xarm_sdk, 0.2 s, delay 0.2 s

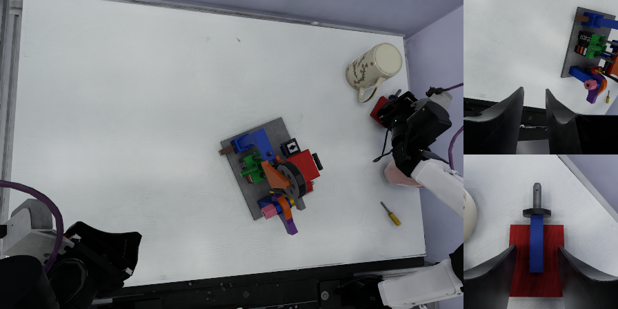R 519 -462 37, 71 -52 -47, -59 -81 -1, 43. L 216 261 229, 58 -22 -79, 47 -70 54, 23. Camera 297 199 700, 12 -23 -97, -2 -97 23
right.set_servo_cartesian([519.0, -461.9, 37.3, -179.4, -62.3, -36.9])
right.set_gripper_position(446)
left.set_servo_cartesian([216.1, 260.6, 228.9, 145.6, -17.5, 45.6])
left.set_gripper_position(237)

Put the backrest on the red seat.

right.set_servo_cartesian([518.2, -461.6, 36.1, -178.4, -61.9, -37.7])
right.set_gripper_position(0)
left.set_servo_cartesian([216.1, 260.7, 229.1, 145.6, -17.6, 45.7])
left.set_gripper_position(241)
